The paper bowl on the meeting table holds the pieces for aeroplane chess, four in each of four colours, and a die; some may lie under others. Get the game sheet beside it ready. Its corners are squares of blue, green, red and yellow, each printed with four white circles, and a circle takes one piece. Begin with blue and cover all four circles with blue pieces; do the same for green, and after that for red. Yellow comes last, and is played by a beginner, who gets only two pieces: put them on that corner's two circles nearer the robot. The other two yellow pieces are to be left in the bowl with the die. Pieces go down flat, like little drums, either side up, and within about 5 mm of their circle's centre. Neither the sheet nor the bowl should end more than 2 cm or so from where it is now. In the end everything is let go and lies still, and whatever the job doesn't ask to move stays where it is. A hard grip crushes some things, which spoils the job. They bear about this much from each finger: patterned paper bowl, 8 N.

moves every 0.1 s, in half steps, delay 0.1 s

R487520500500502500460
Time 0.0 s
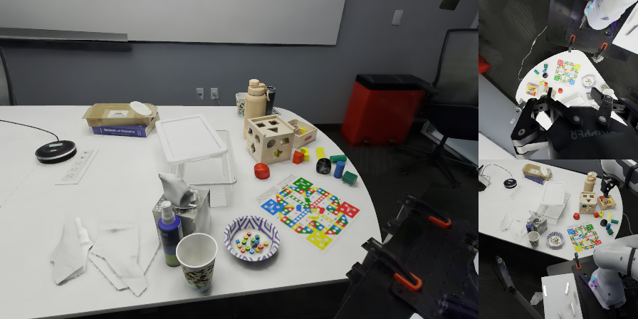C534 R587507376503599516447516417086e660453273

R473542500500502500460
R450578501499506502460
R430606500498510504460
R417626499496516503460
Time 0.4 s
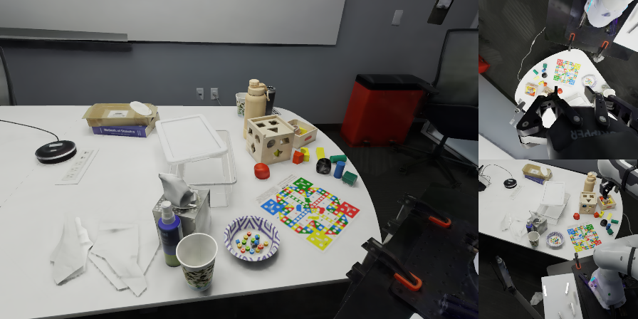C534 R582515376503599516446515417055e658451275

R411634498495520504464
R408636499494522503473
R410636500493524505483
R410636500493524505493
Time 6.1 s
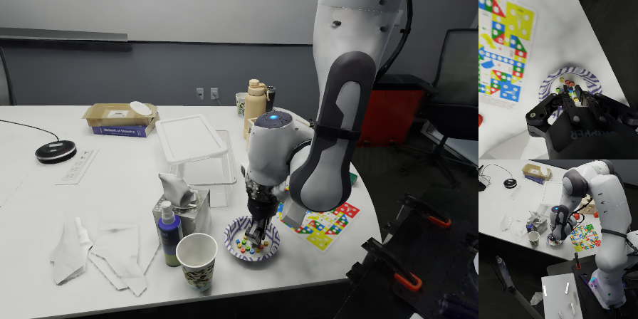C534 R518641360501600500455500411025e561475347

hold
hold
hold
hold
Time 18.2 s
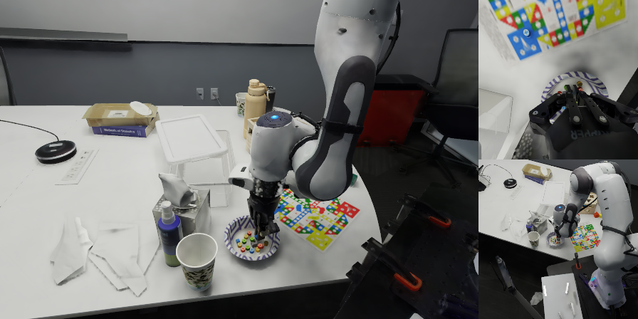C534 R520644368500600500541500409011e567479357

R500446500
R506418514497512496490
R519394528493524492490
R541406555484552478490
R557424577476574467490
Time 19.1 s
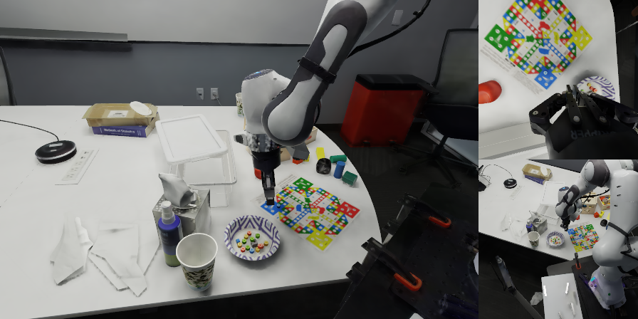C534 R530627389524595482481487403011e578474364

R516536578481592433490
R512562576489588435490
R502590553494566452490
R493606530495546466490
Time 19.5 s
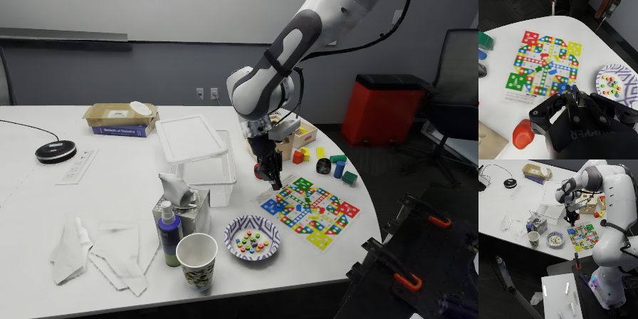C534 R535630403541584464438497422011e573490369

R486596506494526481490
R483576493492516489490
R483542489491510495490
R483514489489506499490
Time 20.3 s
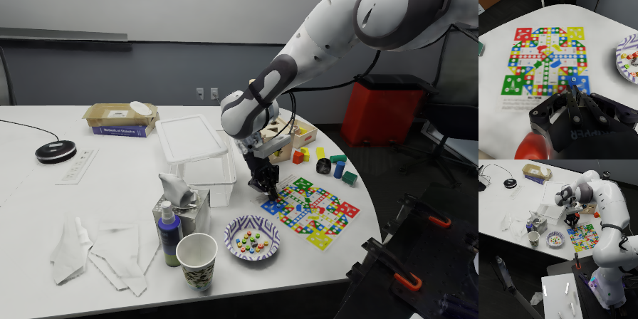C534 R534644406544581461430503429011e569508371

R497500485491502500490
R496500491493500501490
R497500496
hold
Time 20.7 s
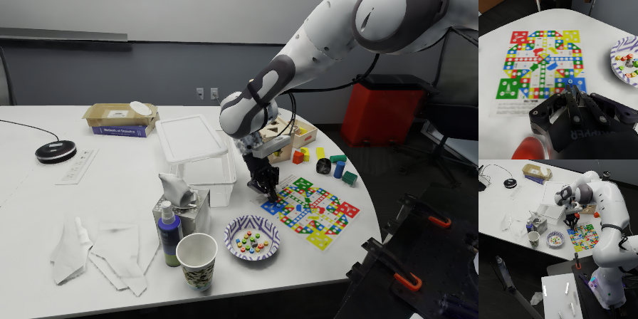C534 R534644404543579457429501430011e569510371

hold
hold
hold
hold
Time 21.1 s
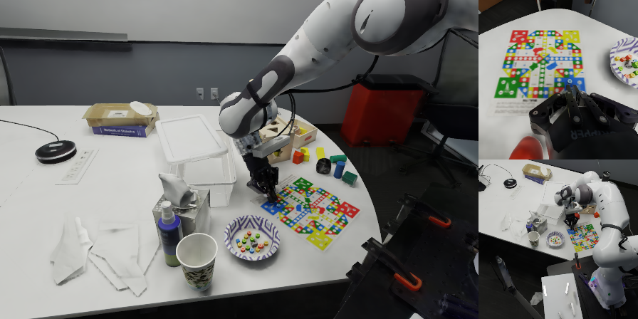C534 R533644404543579457429500429011e569510371

hold
R503500499500500500514
R503498499500500500508
R503498499500500500508
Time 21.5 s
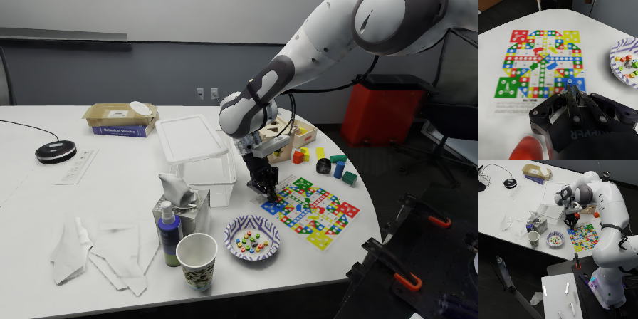C534 R533644404543579457429500429019e569510371

hold
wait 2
R501476498
R501454498
R492422476504510500500
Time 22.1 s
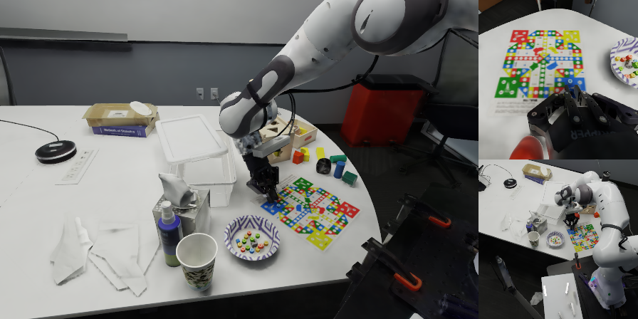C534 R533643404543579457429500429018e569508371

R487394452509520500500
R475406410518542500500
R465430378524558501500
R462462352526572507500
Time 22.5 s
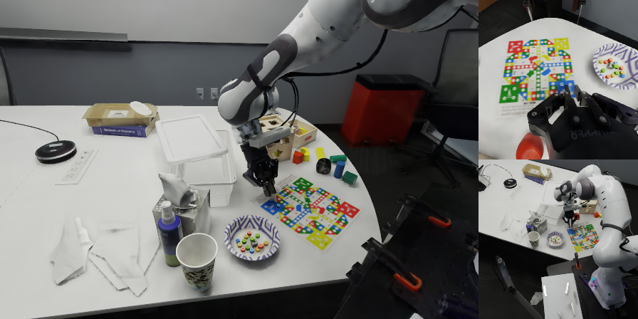C534 R527633397535582454419501441018e570497369

R467482338524578510500
R473490337519582510500
R477490341514584507500
R478492348510580503500
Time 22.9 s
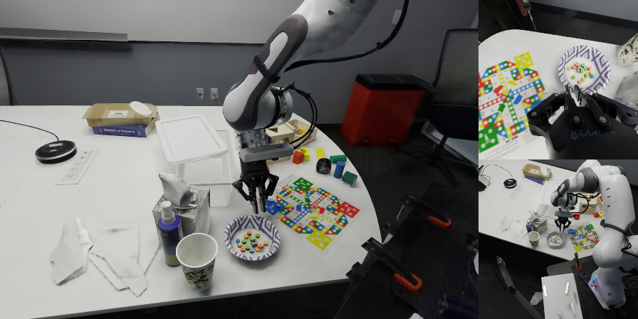C534 R518634375510587452403499477018e571483364

R474494355508572497500
R482514391506550497500
R490534425505532494500
R497540462506518497500
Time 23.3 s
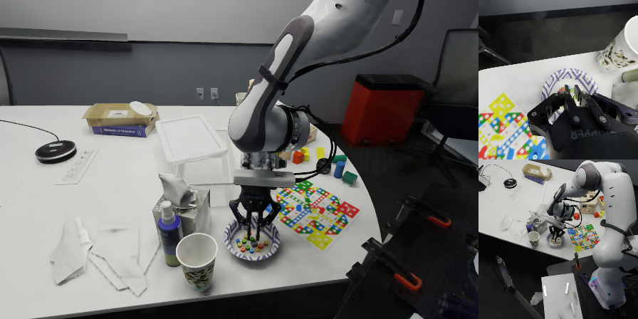C534 R514637356497588452400499504018e570479361

R497544485505512498500
R496534495503508499500
R492520498503508499500
R487510502502506501500
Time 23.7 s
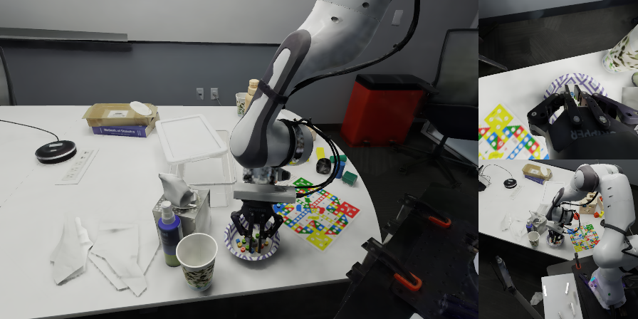C534 R516642353497588453400501507018e569482361

R484504505504506502500
R485502503502506501500
R487502504502506501500
R488502501
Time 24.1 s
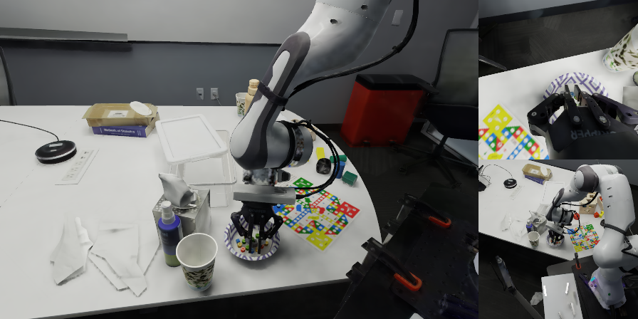C534 R515642354497588453400500508018e569482361

R491502500
R495502497
hold
hold
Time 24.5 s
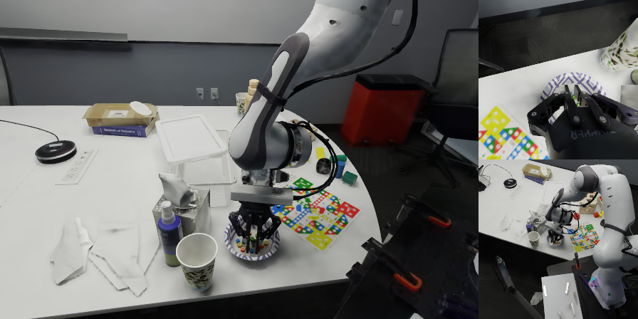C534 R514642354496588454400500510018e569483362

hold
hold
hold
hold
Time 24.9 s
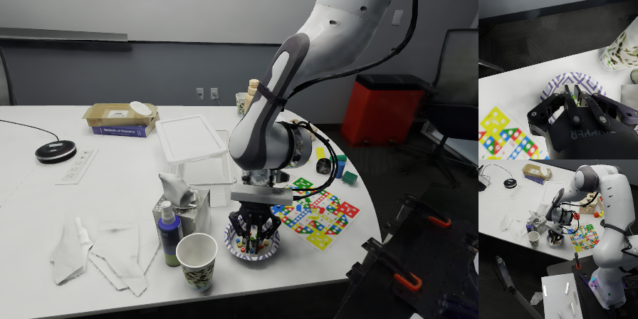C534 R514642354495588453401500510018e569483362

hold
R500504500
R497510501
R500514500
R505520498
R505516498
R504512500
R502506501
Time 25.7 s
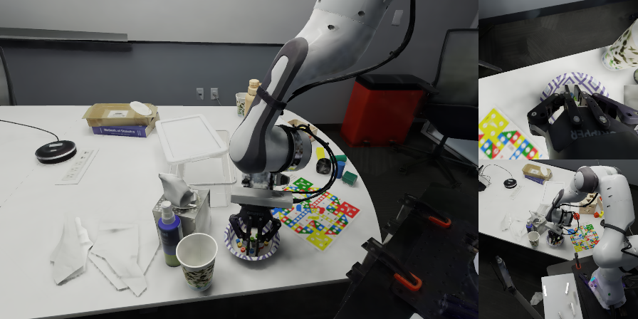C534 R514644353496588453401501510018e568484362

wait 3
R501502507
R501504512
R501504512
R502502510
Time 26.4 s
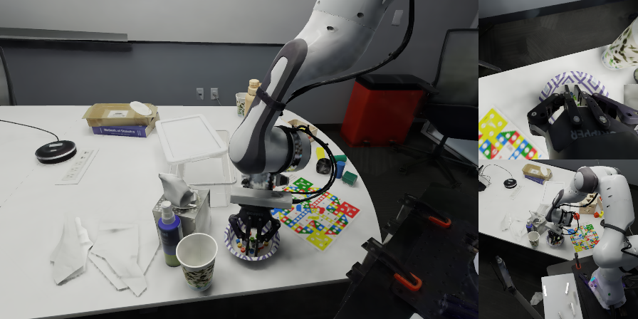C534 R513645354495588454401500511018e568485363

R503502506
R505502503
R507502504
R507502504
R505500503
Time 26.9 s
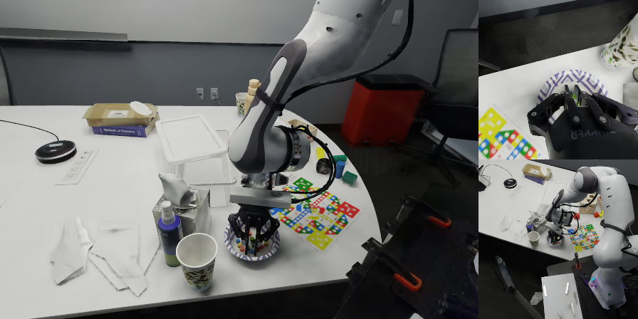C534 R513645355495589454401500511018e568485363

R504500502
hold
hold
hold
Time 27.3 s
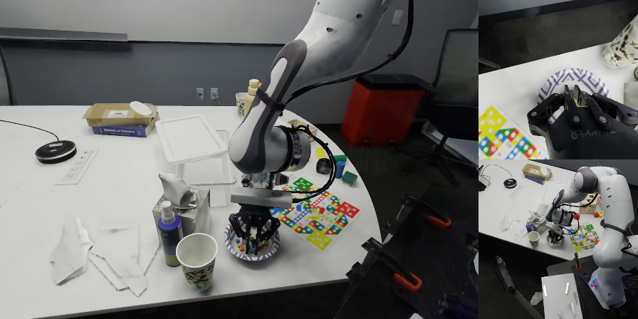C534 R514645355495589454400500510018e568485363

hold
hold
hold
hold
hold
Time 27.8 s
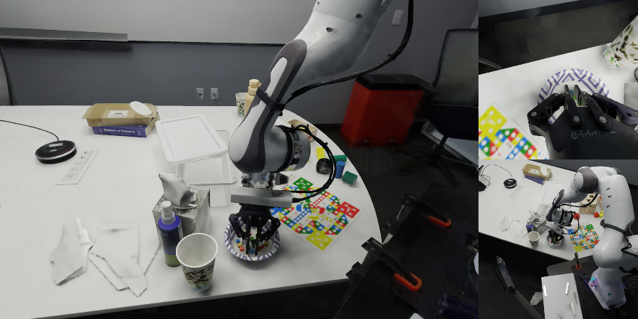C534 R514645355496588453400500509018e568485363

R501500498503498499481
R501498498503498499481
R501498498503500499484
R500498500502500501490
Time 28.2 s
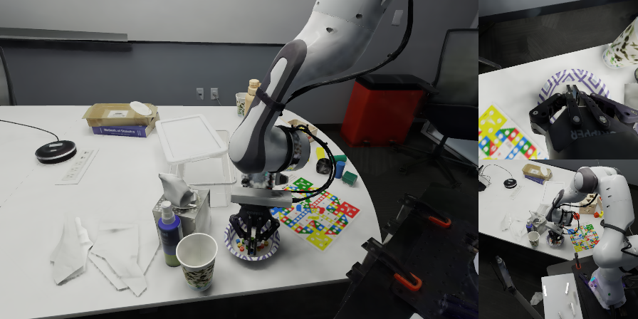C534 R514645355496588454400500509010e568485363

R502472501500500500490
R502446501500500500490
R511418531504496502490
R524394558506490501490
R543410595511480501490
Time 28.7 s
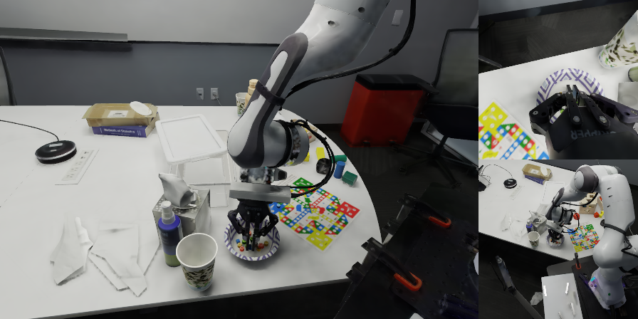C534 R513639359496589455400499507010e570481362

R559436621515472501490
R567464635518466500490
R565486638518464500490
R556508635516462499490
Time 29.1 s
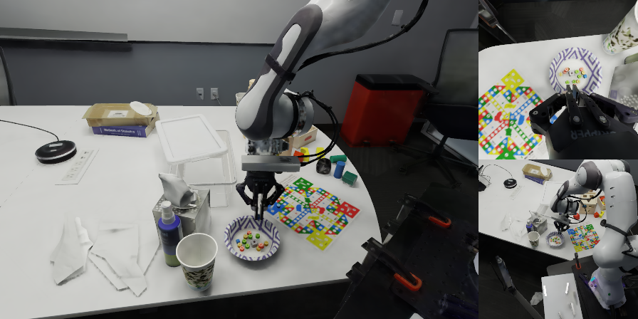C534 R521632379503593464400499491010e573476361

R546524632513462500490
R529552599508470502490
R517578567504478502490
R505582534499486502490
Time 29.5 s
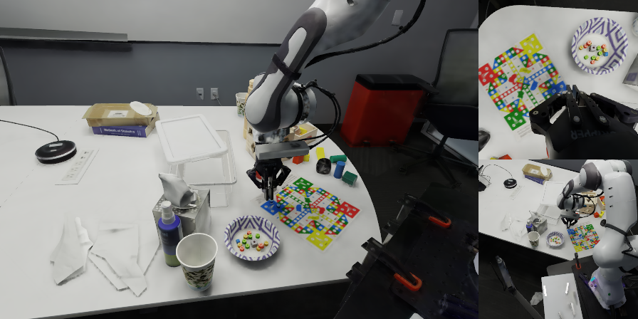C534 R528635396509596472403501475010e573479364

R496578516499492502490
R491554509
R489532508
R488516510
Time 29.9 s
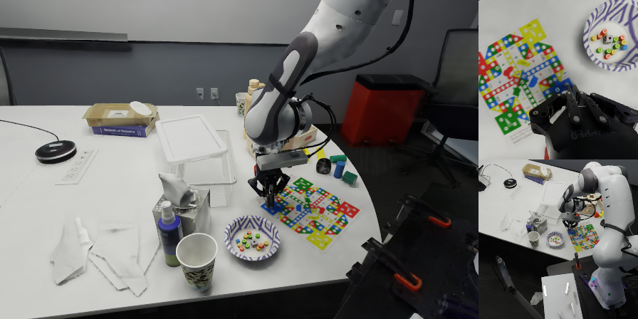C534 R529644397511595471404502472010e572486367

R488508510
R490506506
R491506504
R494506503
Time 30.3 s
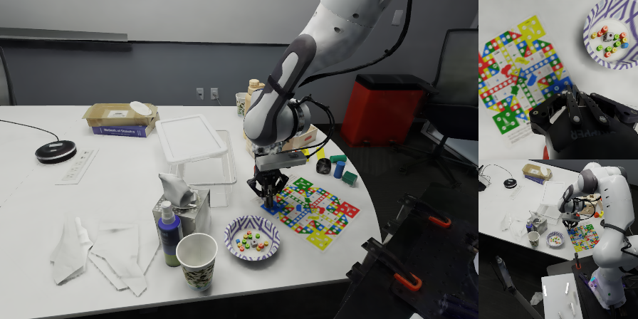C534 R529644398510595471404502472010e571487367

R495506502
R496504500
R496502498
hold
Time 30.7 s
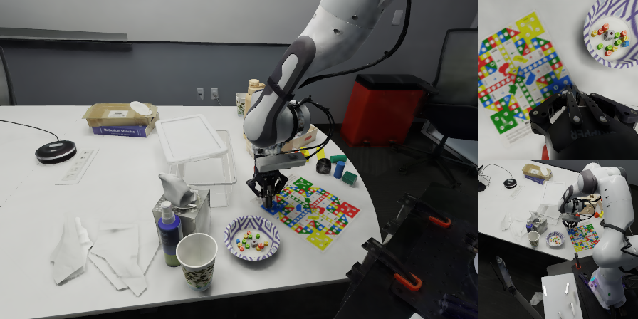C534 R528645398509596472404501471010e571488367

hold
hold
hold
hold
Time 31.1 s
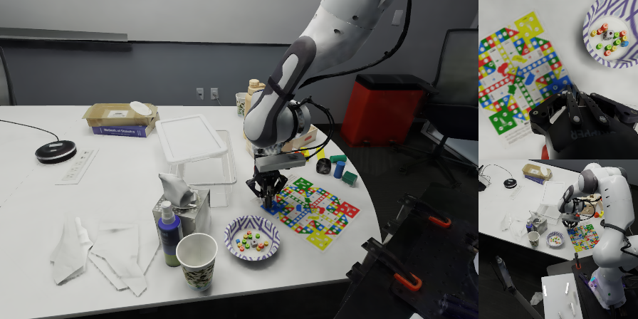C534 R528645398509596472404500472010e572488368

hold
hold
R501498498500500500514
R502498501500500500508
R502478501500500500508
